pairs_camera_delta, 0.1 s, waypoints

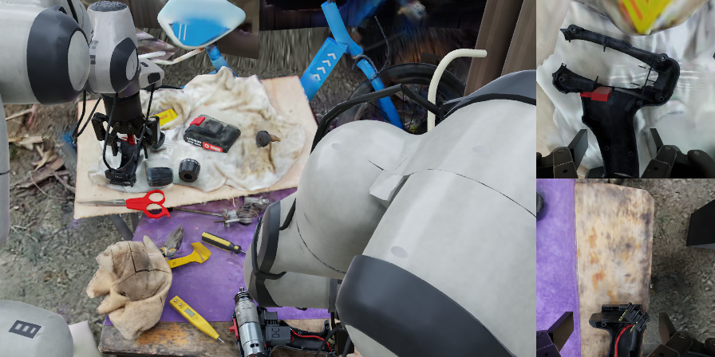R 120 259 1001, 5 73 68, 4 68 -73, 88. L -306 -57 1310, -2 74 67, 100 7 -4, 68. Camera 913, 0 -74 -68

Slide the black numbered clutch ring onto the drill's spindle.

R: position x=-12 y=+12 z=+8 rotation rx=-0.5 ry=-1.1 rz=+2.3 | L: position x=+70 y=+4 z=-64 rotation rx=+17.3 ry=+0.5 rz=-2.1 grip=-1
